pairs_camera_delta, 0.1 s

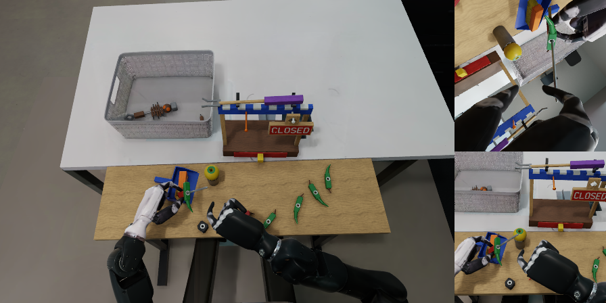R -18 131 710, -38 -51 77, -85 -14 -51, 29, tips 2 89 167, 2 137 186, -10 96 122, -27 101 119, -48 106 117. L -124 119 807, 81 -12 57, -23 -96 13, 15, tips -4 106 163, -3 143 171, 7 109 114, 24 112 115, 42 111 114. Camera 862, -4 -45 -89

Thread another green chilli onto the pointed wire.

R: position x=+19 y=+5 z=+12 rotation rx=-8.9 ry=+2.2 rz=+2.1 grip=+6 thumb thumb_x=+0 thumb_y=+1 thumb_z=+0 index index_x=+0 index_y=-1 index_z=+0 ring ring_x=+0 ring_y=+0 ring_z=+0 | L: position x=+2 y=-1 z=-1 rotation rx=+0.3 ry=+0.2 rz=+0.5 grip=-15 thumb thumb_x=+0 thumb_y=+0 thumb_z=+0 index index_x=+0 index_y=+0 index_z=+0
